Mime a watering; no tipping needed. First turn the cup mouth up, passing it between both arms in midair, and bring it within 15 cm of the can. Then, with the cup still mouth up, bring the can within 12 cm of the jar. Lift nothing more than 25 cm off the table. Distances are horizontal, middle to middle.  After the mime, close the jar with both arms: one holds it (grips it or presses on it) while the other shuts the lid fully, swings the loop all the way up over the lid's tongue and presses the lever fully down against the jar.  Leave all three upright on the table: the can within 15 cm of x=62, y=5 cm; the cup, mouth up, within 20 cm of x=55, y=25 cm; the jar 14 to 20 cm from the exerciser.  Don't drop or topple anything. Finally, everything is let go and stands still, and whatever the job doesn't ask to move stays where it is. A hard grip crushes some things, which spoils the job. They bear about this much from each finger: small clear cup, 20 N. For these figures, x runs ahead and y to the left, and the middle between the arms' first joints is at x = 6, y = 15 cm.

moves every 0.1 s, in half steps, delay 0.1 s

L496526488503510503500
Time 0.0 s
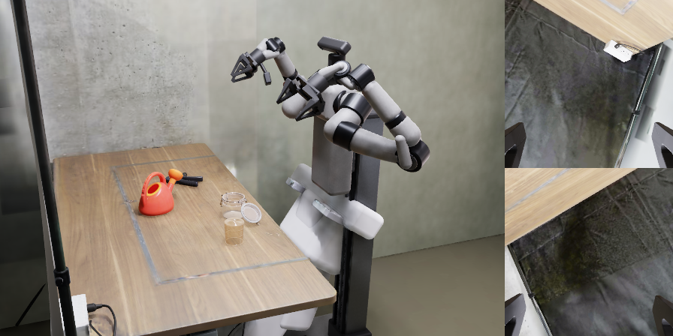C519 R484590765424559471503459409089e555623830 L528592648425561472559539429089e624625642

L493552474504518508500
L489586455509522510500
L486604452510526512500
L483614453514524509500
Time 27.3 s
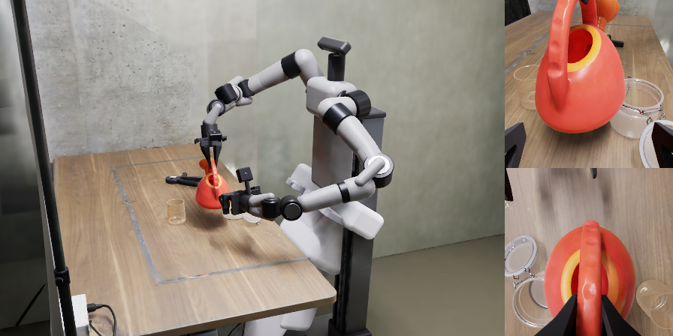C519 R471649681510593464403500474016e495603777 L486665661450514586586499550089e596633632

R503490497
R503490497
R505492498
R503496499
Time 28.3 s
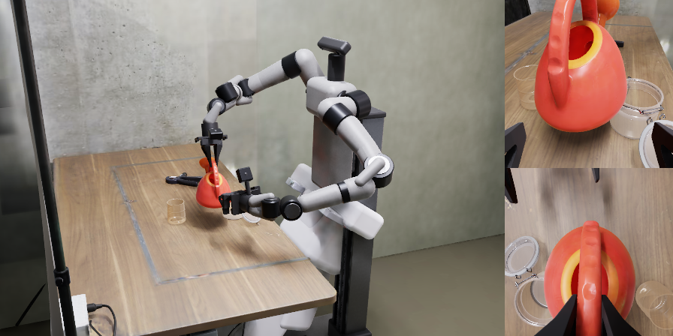C519 R471648681510593464404500473016e495602777 L486665661450514586586499550089e596633632

R399502548500520500490
R393504554502524501490
R400504553503522499490
R404502548501520498490
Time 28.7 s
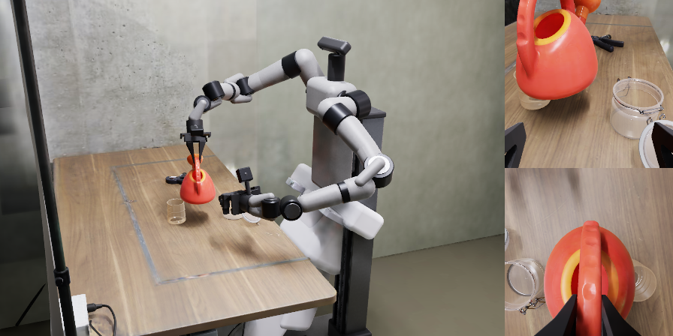C519 R455647688506593463401500484016e495601778 L486665661450514586586499550089e596633632

R400500551500520500490
R403502549500520500490
R406504546500520500490
R408504543500520500490
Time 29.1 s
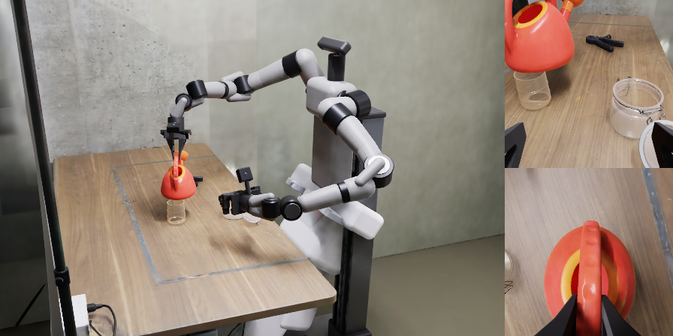C519 R434647698501593462400500498016e494599777 L486665661450514586586499550089e596633632

R409502543501518498490
R412508542501518498490
R415516541500518500490
R438542530500512500490
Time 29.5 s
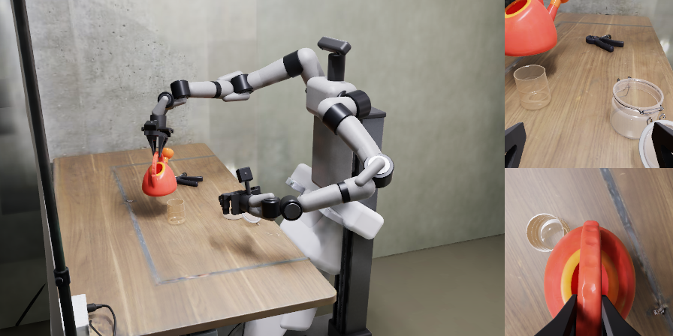C519 R415648706495593463401499510016e493598770 L486665661450514586586499550089e596633632

R458564521501510498490
R480580508499506497490
R495592507
R502588507
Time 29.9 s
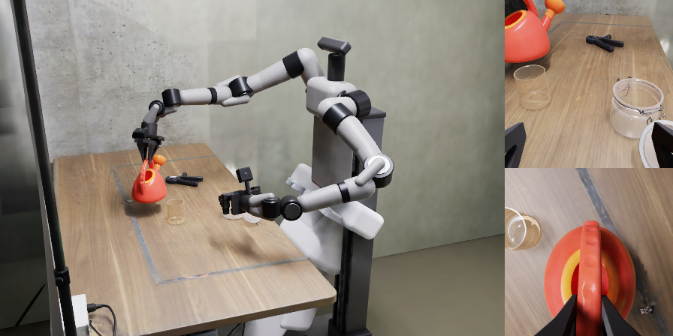C519 R410659707494592462401499513016e493601763 L486665661450514586586499550089e596633632

R498578512
R498554512
R500534506e502522494
R498518506500502500535e501516498
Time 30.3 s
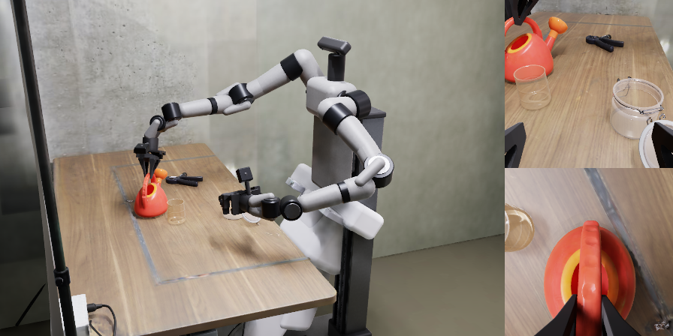C519 R410669708495593463401500514016e493606762 L486665661450514586586499550089e596633632

R499514508501502498535
R501510503501500498526
R501508503501500498506
R502512507
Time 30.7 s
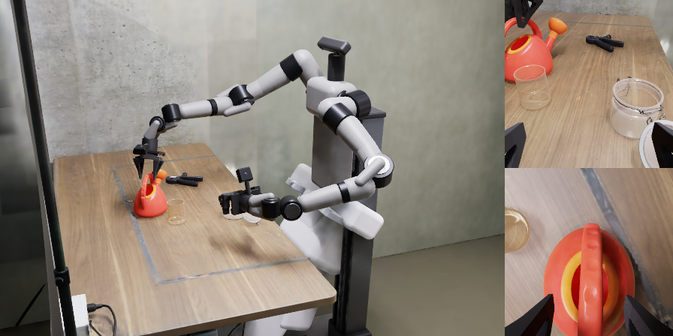C519 R410670707494593463401499513049e493607761 L486665661450514586586499550089e596633632

R501514513
R501508509
R500504504
R500504504
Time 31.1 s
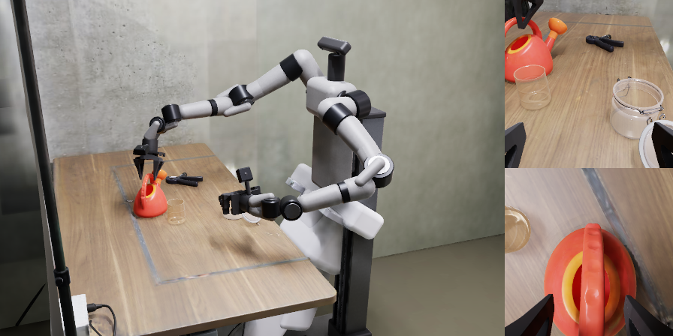C519 R410671708494593463401500514049e493607762 L486665661450514586586499550089e596633632

R500504504
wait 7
R502482507500500500505
R501462515500500500505
R506432524499498502510
R512408519499494504508
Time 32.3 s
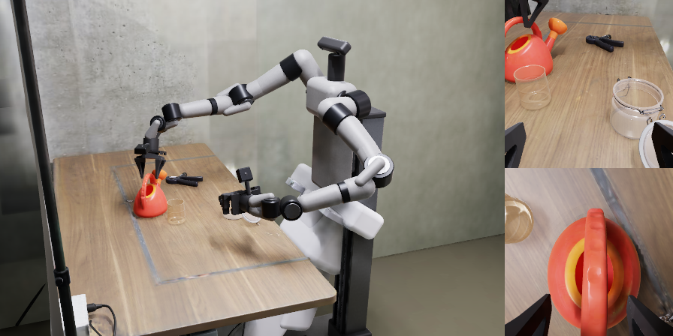C519 R411667712496593463401502515056e493606768 L486665661450514586586499550089e596633632

R552430504500480504513
R588468494502468505510
R613504484502460501514
R614520487503462499510
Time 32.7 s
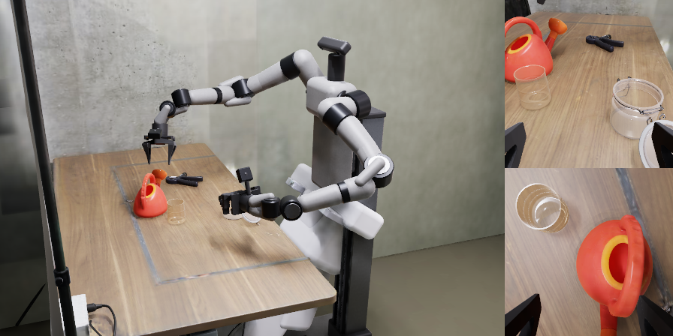C519 R426658710502593463400500495071e495604782 L486665661450514586586499550089e596633632

R609514487504464501513e519518558
R610508479503460503509e519516547
R615514476502458501510
R614518480501460503506
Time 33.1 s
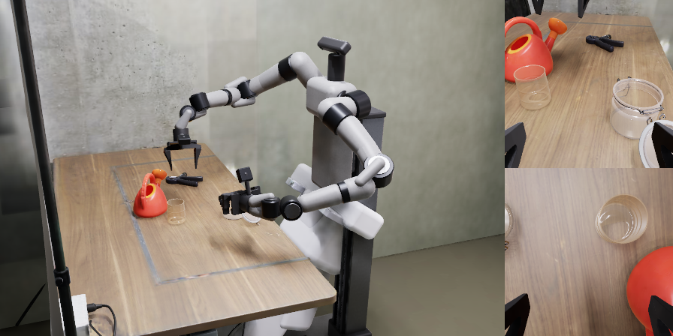C519 R445661708510594466404500473084e498606791 L486665661450514586586499550089e596633632

R614522480501460503500
R613522476501458503500
R609522476501460503500
R609520476500460504500
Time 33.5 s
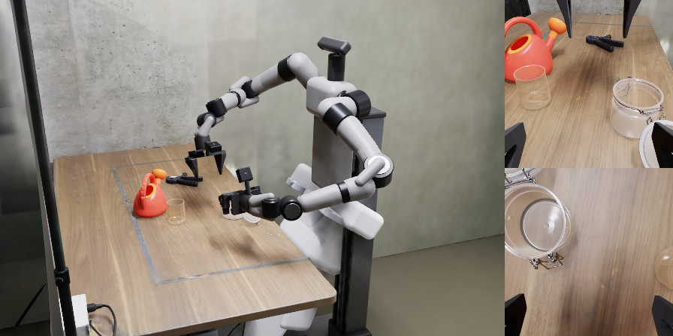C519 R470668705520594473416502445088e501607797 L486665661450514586586499550089e596633632

R594528477499466504500
R576536479499472502500e507532498
R546532485499484502500e505532498
R540522485498488499500
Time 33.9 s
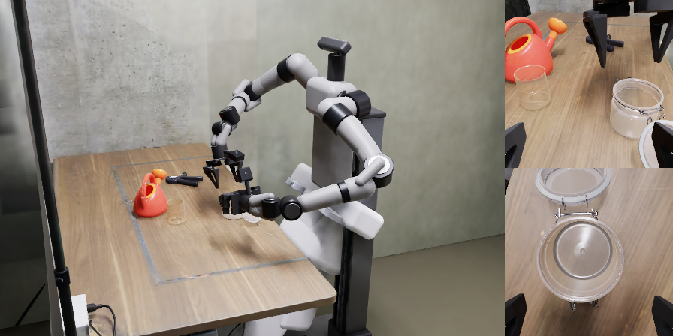C519 R483675703522595477426501433088e502610797 L486665661450514586586499550089e596633632

R525504486496492500500
R511492487495496502500
R507490486495496502500
R507492488
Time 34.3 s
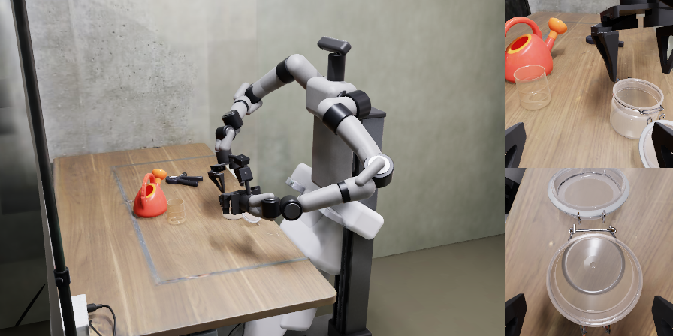C519 R486677703524595478428502431088e503612797 L486665661450514586586499550089e596633632

R506492489
R505492491
R505492491
R505496493
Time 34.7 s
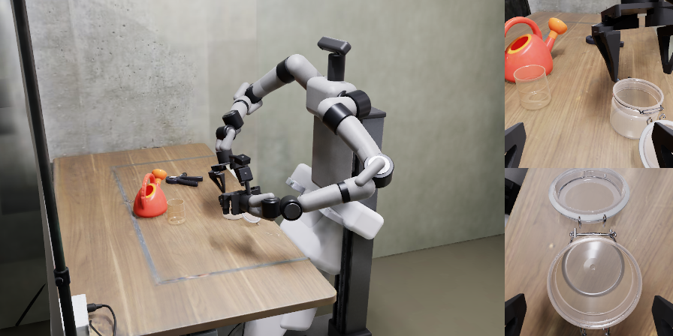C519 R487677702524594478429501430088e503612797 L486665661450514586586499550089e596633632

R501498496
R501498498
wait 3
R502512494
R502524488
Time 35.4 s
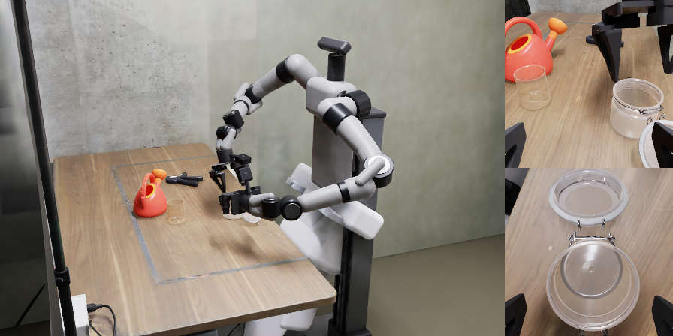C519 R487677701523594477429500429088e503613797 L486665661450514586586499550089e596633632

R502532490
R497538501
R493540508
R493538506
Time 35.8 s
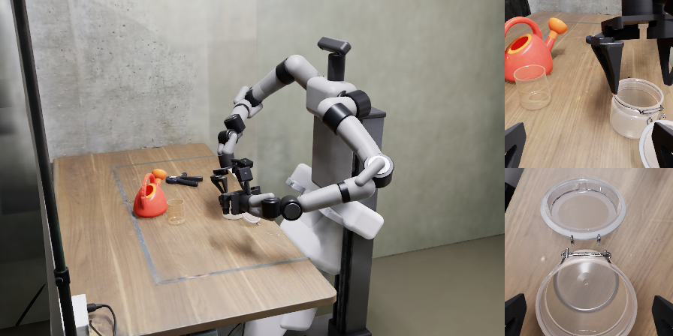C519 R488681699523594476430499429088e503616795 L486665661450514586586499550089e596633632

R495542507
R493544508
R495546509
R495546507
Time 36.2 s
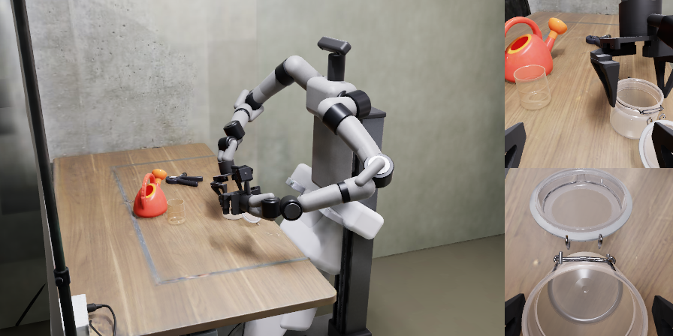C519 R488687699523594476430499429088e503619794 L486665661450514586586499550089e596633632

R495532507504502500495
R495518509504502500495
R493508506502502501492
R491508507502502501492
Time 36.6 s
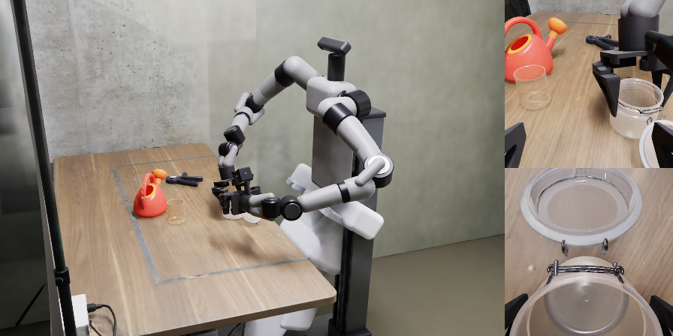C519 R489691698524594476430499428082e504621793 L486665661450514586586499550089e596633632

R491508507502502501492
R493508508503502499492
R493506508503502499495
R495508509503502499495
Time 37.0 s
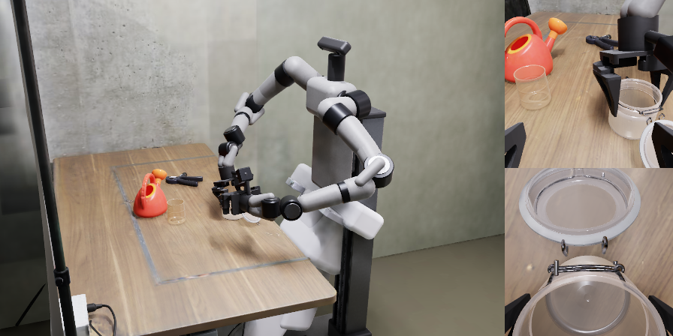C519 R488691698523594476430499428080e504621793 L486665661450514586586499550089e596633632

R495506507503502499506
R498504506
R498504506
R498504506
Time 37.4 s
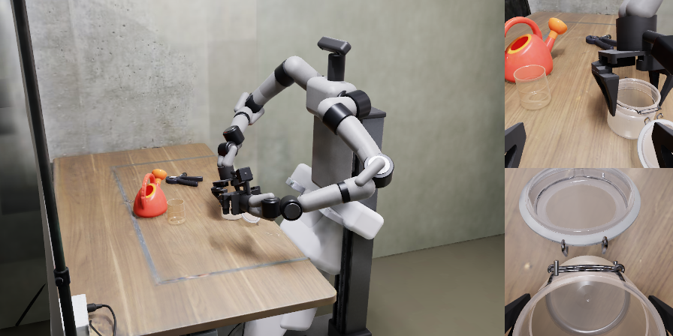C519 R488691698523594476430499429080e504620794 L486665661450514586586499550089e596633632

R499504504
R499504504
R500504504
R500504504
R500504504
R500504504
R500504504
R500504504
R500504504
R500476506500502500500
R499450508502504501500
R490448526502518501500
R490448528495528502500
R484468539495534502500
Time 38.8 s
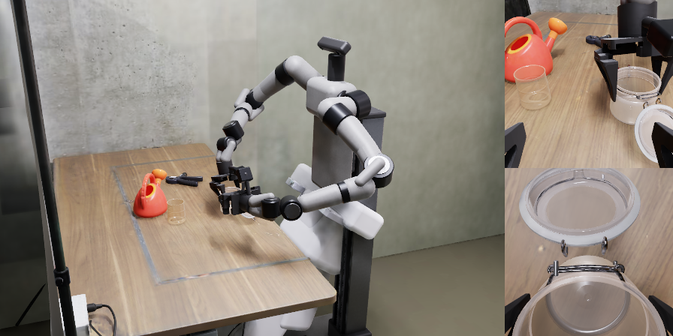C519 R486687704522595477423502436080e504617797 L486665661450514586586499550089e596633632

R485486546497534501500
R490490543496534500500
R490486539496534500500
R487486540496536500500
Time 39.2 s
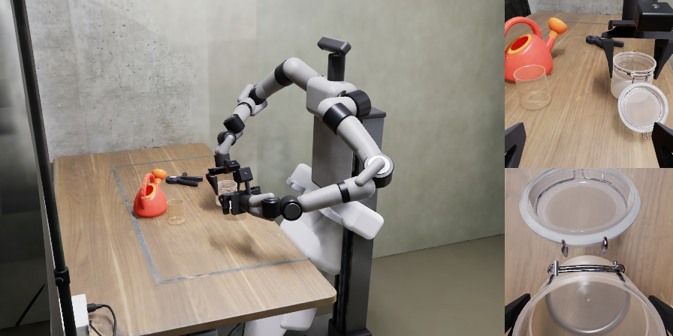C519 R480685715514595472409501459080e508615805 L486665661450514586586499550089e596633632

R487488540496534500500
R489488541497534501500
R489490541497534501500
R491488537497534501500
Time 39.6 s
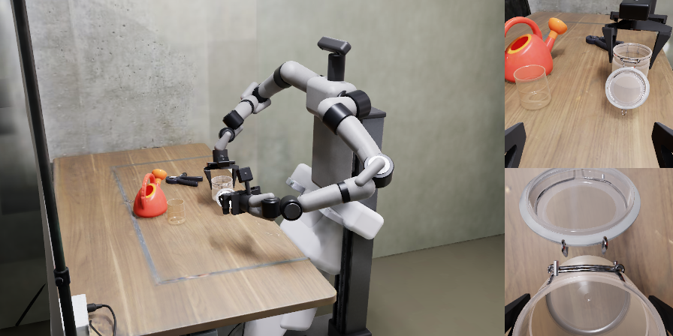C519 R475685726504595468401501489080e513615813 L486665661450514586586499550089e596633632

R490490539497534501500
R492490540497532501500
R492492540497532501500
R492494540497532501500e518494521
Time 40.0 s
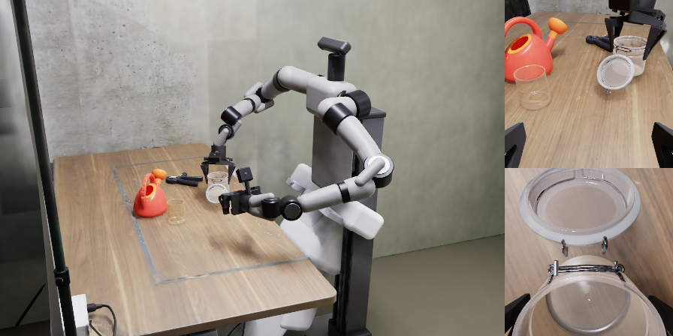C519 R470685736496595468401501513080e516616817 L486665661450514586586499550089e596633632

R492494540497532501500e514490520
R486492544499534502500
R480490548501536503500
R492504544499534497500
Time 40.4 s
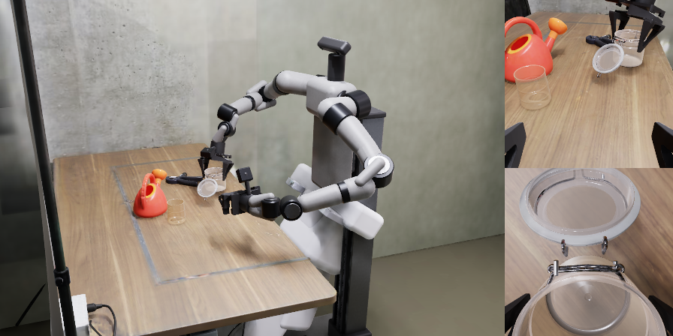C519 R465683747486594470409500542080e520616821 L486665661450514586586499550089e596633632

R490510543498534499500e514500514
R493530531500522500500e511504506
R495542513499510502500
R500536494
